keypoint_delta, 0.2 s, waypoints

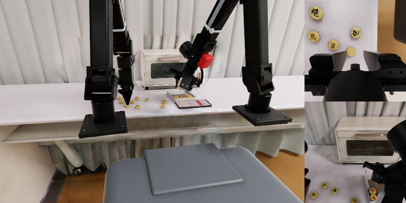R 136 290 853, -31 86 40, 93 37 -8, 25. L -107 318 733, 4 100 -6, 1 -6 -100, 39. Camera 352, 0 40 92, 100 0 0

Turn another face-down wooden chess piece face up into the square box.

R494512508553529483537499505 L499506503489504510491497519
